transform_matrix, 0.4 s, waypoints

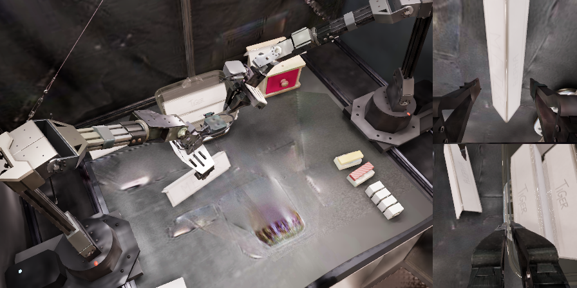R 197 -8 117, 3 71 -71, 100 -5 -1, 3. L 89 147 76, 2 -17 -99, 98 18 -1, 63. Camera -388 331 928, 50 -26 -82, -46 -89 0
right matrix: 0.037 0.999 0.028 0.197 0.706 -0.045 0.707 -0.008 0.707 -0.006 -0.707 0.117; gripper: 0.003
left matrix: -0.180 0.983 0.023 0.089 0.969 0.182 -0.167 0.147 -0.169 -0.008 -0.986 0.076; gripper: 0.063

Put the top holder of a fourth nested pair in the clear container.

right gripper: 0.000
left matrix: -0.186 0.982 0.024 0.092 0.968 0.188 -0.168 0.146 -0.169 -0.008 -0.986 0.020; gripper: 0.064
